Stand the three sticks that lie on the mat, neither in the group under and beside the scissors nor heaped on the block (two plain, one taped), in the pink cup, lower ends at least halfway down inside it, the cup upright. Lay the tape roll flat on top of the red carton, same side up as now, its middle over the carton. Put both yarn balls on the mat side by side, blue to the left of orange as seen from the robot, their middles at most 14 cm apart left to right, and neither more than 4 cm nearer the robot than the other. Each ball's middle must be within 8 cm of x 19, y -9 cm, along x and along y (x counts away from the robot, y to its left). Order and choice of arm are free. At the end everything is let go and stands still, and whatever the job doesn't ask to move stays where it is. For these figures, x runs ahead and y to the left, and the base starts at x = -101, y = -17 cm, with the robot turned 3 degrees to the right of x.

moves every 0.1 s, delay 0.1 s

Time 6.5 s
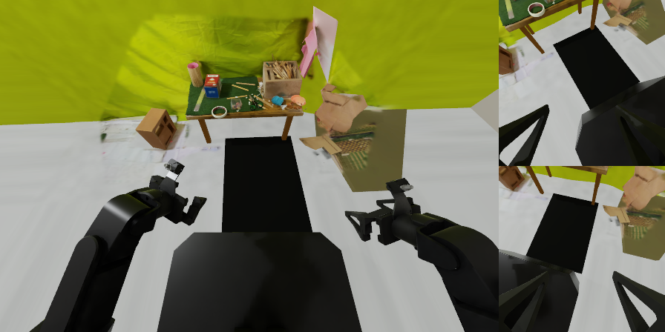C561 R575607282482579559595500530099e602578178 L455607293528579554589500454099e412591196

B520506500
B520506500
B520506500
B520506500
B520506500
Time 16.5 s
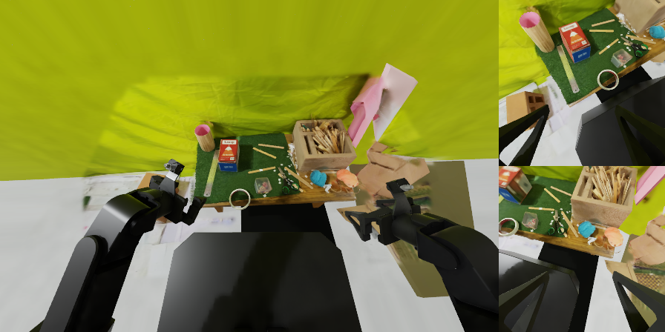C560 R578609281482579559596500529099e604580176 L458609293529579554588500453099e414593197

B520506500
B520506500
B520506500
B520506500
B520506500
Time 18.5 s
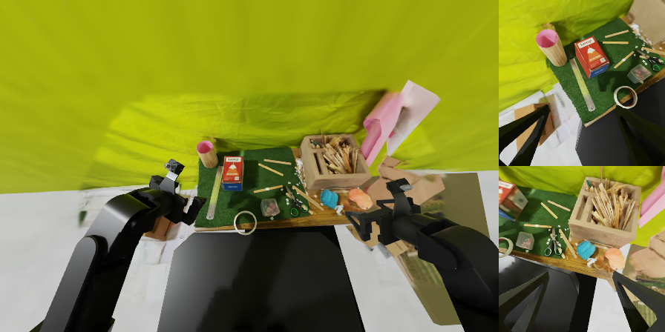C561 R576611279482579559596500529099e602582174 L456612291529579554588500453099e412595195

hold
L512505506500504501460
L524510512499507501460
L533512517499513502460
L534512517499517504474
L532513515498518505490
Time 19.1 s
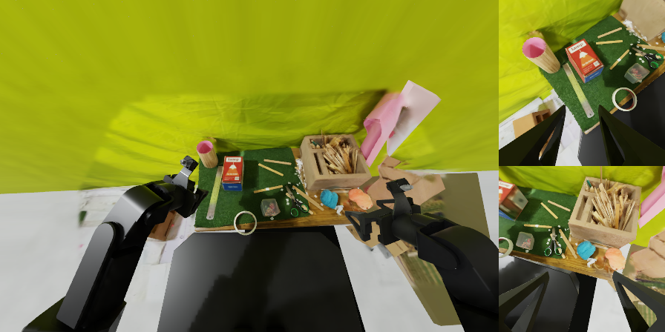C561 R576611279482579559596500529099e602582174 L464614295533580550581503442044e412598204

L530512515498518505500e491501548
L529512514497519505500e490499550
L527513513497520506500
L526513515498518506500
L528513513498518505500
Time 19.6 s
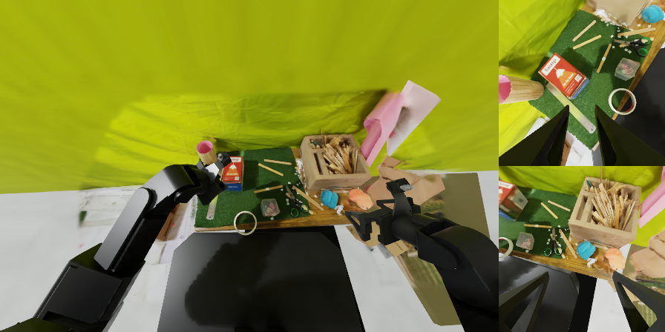C561 R576611279482579559596500529099e602582174 L478618301539585536558508419038e410598226

L529513513497519505500e501493551
L529513514497519505500e502490554
L528513515498519506500
L527514514497518506500
L529515512497518505500
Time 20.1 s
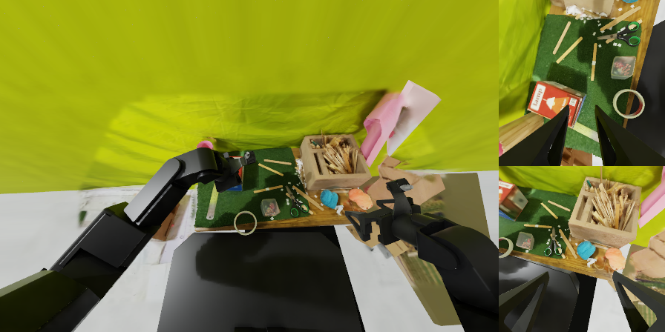C561 R576611279482579559596500529099e602582174 L490624307540590520527510404038e412595250

L533513513497519505500e518485552
L530514513497518505500e519481552
L526515516499519507500
L528516513497518506500
L531516512497518506500
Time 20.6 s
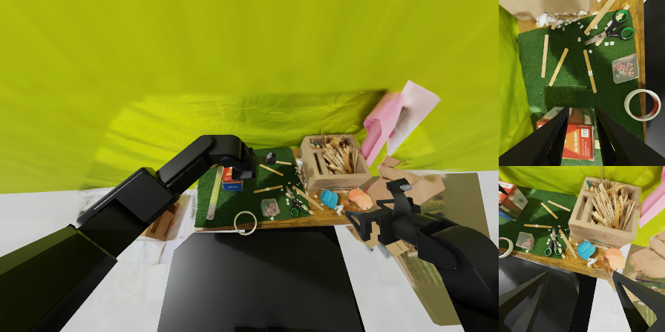C561 R576611279482579559596500529099e602582174 L503629313535593504492508401038e421587272

L529515513497518506500
L527516514498518506500e540478539
L527519516498516506500
L527520517499515507500
L524517512498510506500
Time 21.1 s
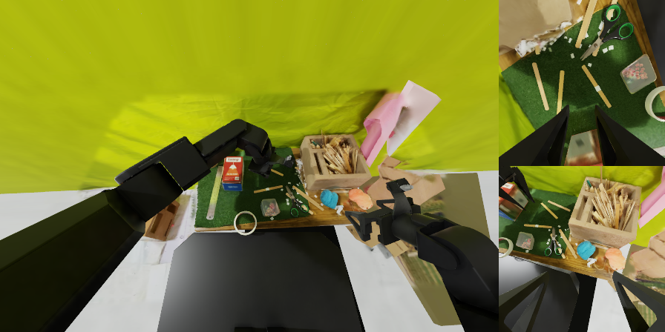C561 R576611279482579559596500529099e602582174 L517637319528596491460503408038e439579289

L521515509498505504500
L515517510500502503500
L513515507499502502500
L513511506
L508505505
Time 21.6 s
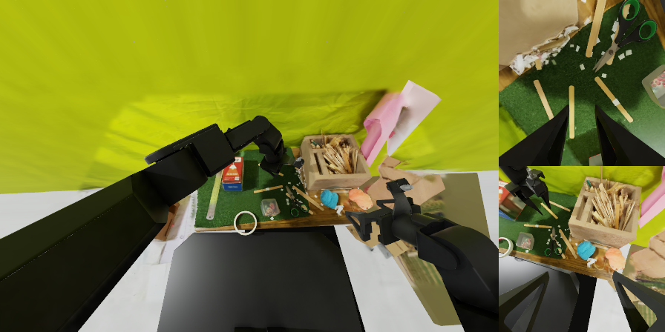C561 R576611279482579559596500529099e602582174 L526644323524596487453500412038e455573296

L506504504
L506506504e513489507
L508506503e516488507
L507504504501502502500
L507503503
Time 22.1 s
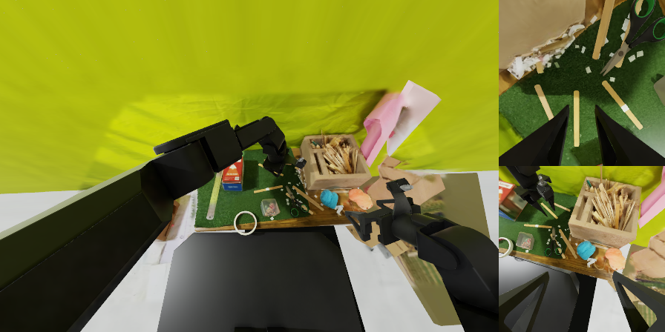C561 R576611279482579559596500529099e602582174 L529647325524596486452499412038e460569299

L506504503
L506504503
L505503503
L504501502
L502499502
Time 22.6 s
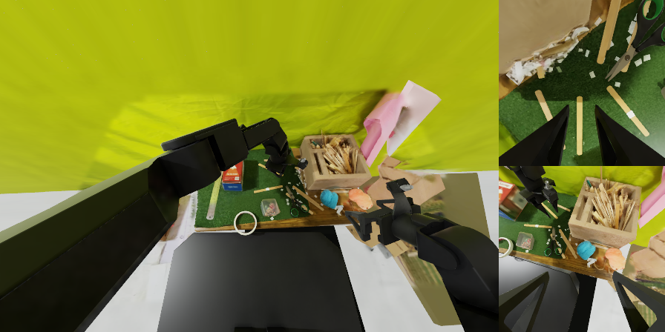C561 R576611279482579559596500529099e602582174 L531649325523596486452499412038e464567299

L502499502
L502498502
L502499502
L503499501
L502500500
hold
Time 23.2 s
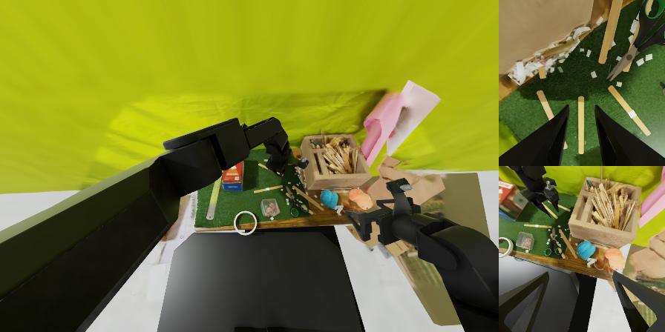C561 R576611279482579559596500529099e602582174 L531649326523596486452499412038e465567300

hold
hold
L500504501500500500495
L500508502500500500495
L500508500500499501495
L500508499500499501495
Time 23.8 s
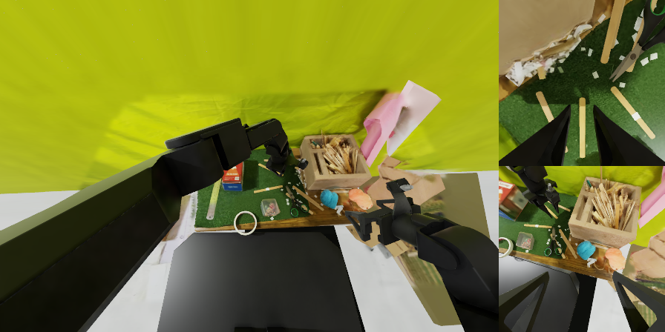C561 R576611279482579559596500529099e602582174 L531650326523597487452499412033e467566300

L500508499499500500495
L499510498499500501495
L500507499500500501495
L500507499500500500495
L499508498500499500495
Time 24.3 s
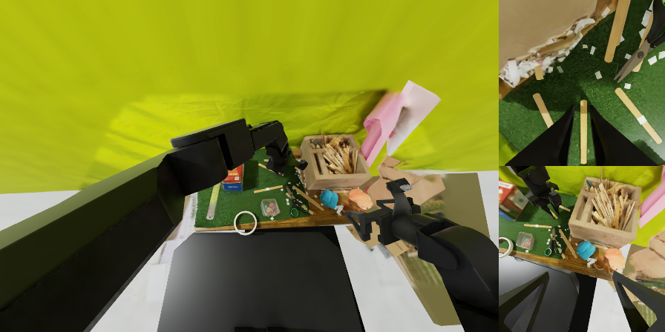C561 R576611279482579559596500529099e602582174 L532652327523597487451499413023e470565300

L498507497500499501495
L498507496500499501495
L498507496499499501495
L498507495499499500495
L498507496499499500495
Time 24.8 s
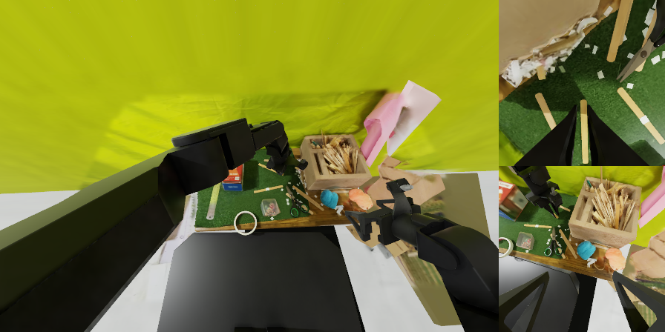C561 R576611279482579559596500529099e602582174 L532652327522597487451500413015e470565300

L498507495499499500495
L500500500500500500495
L500500500500500500495
L499501499500500500495
L500501498500500500495
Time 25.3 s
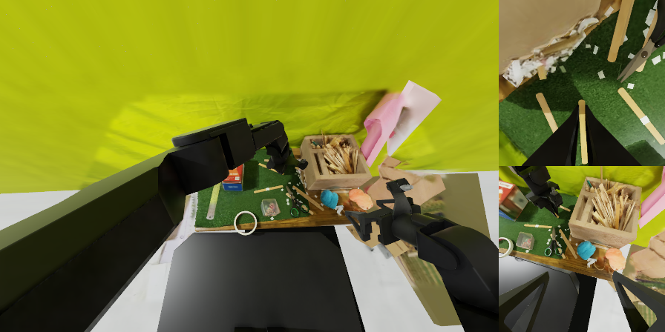C561 R576611279482579559596500529099e602582174 L532652327523597488452500413008e470565300

L500501499500500500495
L499501499499500500507
L499501498
L499501499
L500501500
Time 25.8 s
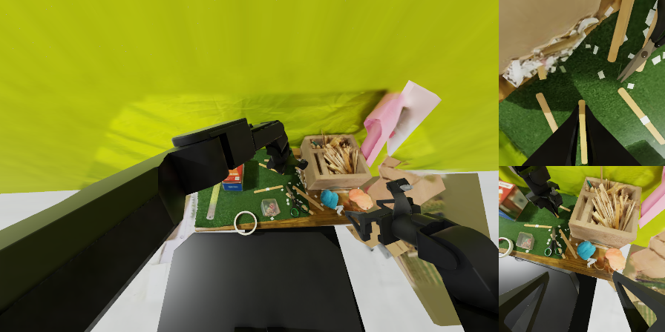C561 R576611279482579559596500529099e602582174 L532652327523597488452500413008e469565300

L498487500500498497500
L496472502501496495500
L497462502501492486500
L492464501502490483500
L493468496502490481500
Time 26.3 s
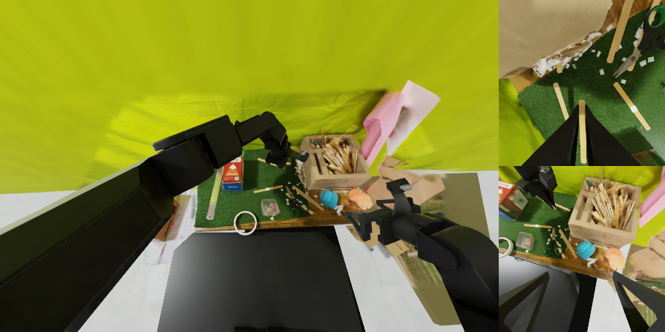C561 R576611279482579559596500529099e602582174 L531642330530595493459506409008e458568299

L495468496503490481500
L493468498503490482500
L490469499503490482500
L486471500503489483500
L484471499502489483500
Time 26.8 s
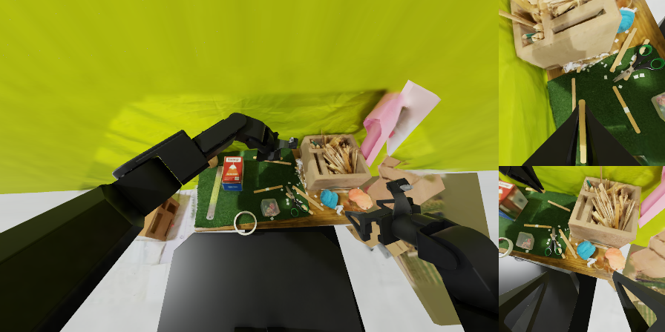C561 R576611279482579559596500529099e602582174 L526628331556582506482520404008e435578289

L483472499502489482500
L481473500503489482500
L478475499503489483500
L477477499503489484500
L476477500502489484500
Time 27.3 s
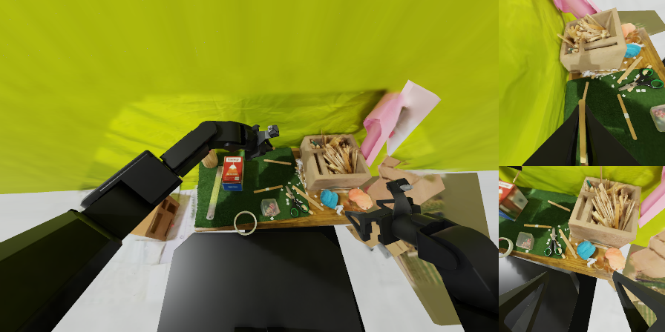C561 R576611279482579559596500529099e602582174 L517615333574562524509526404008e421584276

L475478501502489483500
L473480502503488483500
L471483501503488484500
L471484499503489485500
L470484501503489485500
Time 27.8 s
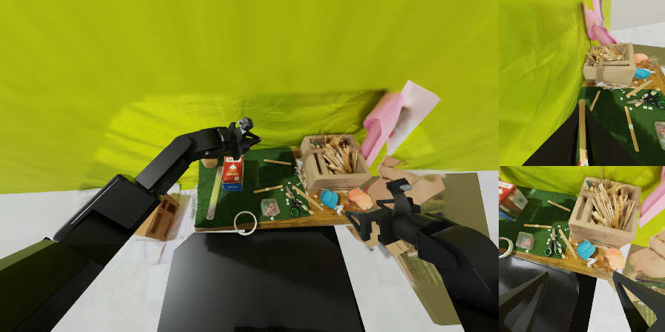C561 R576611279482579559596500529099e602582174 L506605335582538542535524410008e411589262

L470485502502488484500
L469487502502488484500
L468489501502488485500
L467489501502488485500
L466489502503488484500
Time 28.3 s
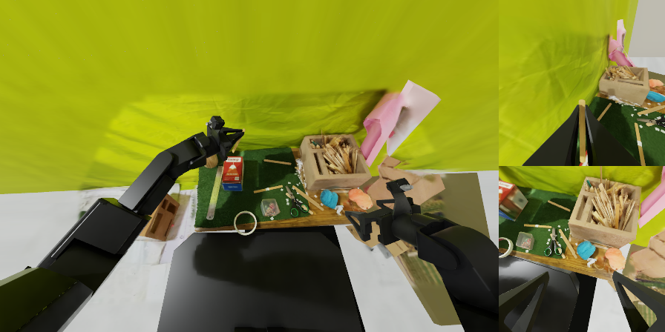C561 R576611279482579559596500529099e602582174 L492598338579513561559515420008e407593248

L466491502503488485500
L463494503502490487500
L461494503501491489500
L461497505500492492500
L463500504500495496500
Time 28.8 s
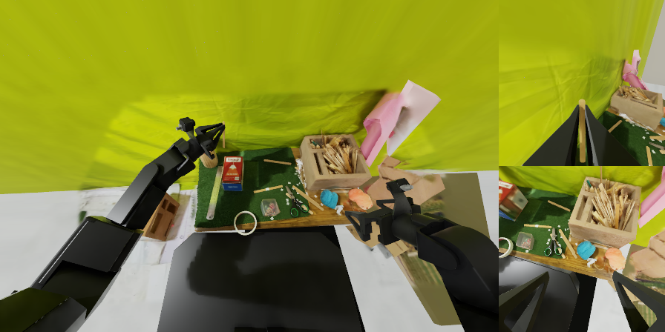C561 R576611279482579559596500529099e602582174 L476593340568492573573502432008e406594238

L469503503499497498500e491495492
L472502503e491495494
L476502502
L484503501
L485503501
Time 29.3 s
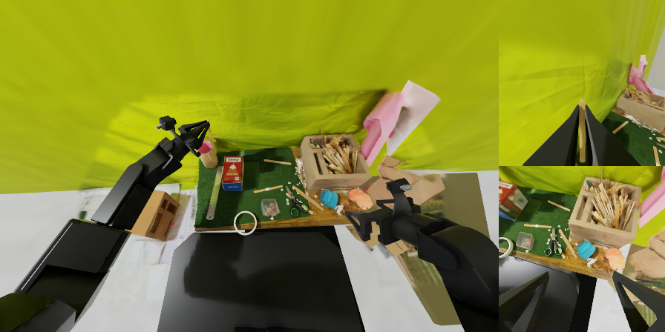C561 R576611279482579559596500529099e602582174 L465592341565490575576500435008e402592235

L487502501
L485501502
L485500502
L488499501
L488500502
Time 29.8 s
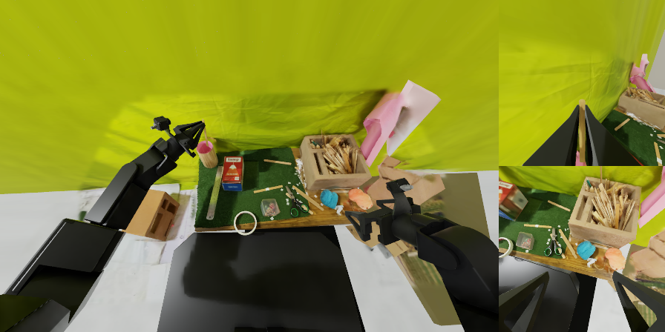C561 R576611279482579559596500529099e602582174 L462593342565491575576499435008e400591235

L487500502
L488501502
L491499502
L494498502
L494498501
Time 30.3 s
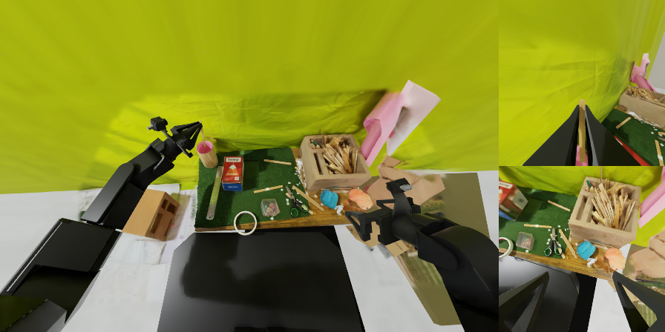C561 R576611279482579559596500529099e602582174 L459594342565491576576499435008e399590235

L494498502
L494497502
L496498501
L498498501
hold
hold
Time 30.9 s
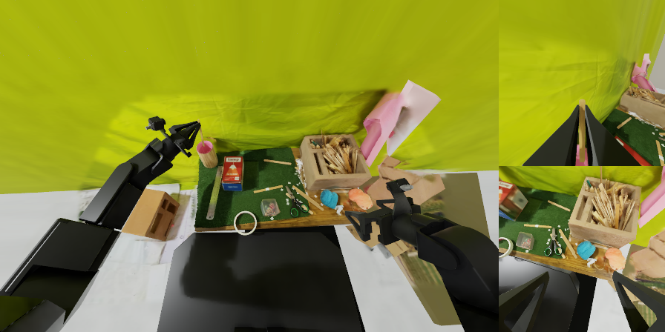C561 R576611279482579559596500529099e602582174 L458594342564491576576499435008e398590235

L499510499
L498520499
L499536499
L502539499
L504538499
L507526499
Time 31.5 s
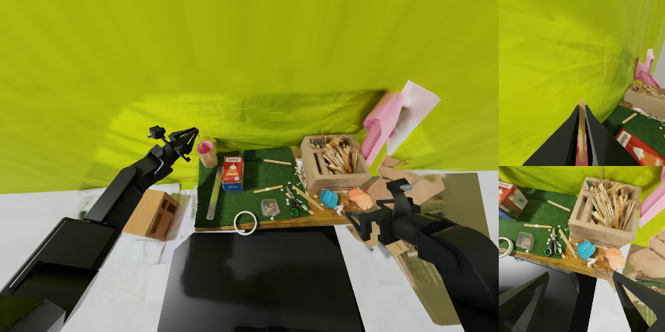C561 R576611279482579559596500529099e602582174 L454602343563489577577501436008e399590235

L507521499
L507517499
L508518499
L508516499
L508513499
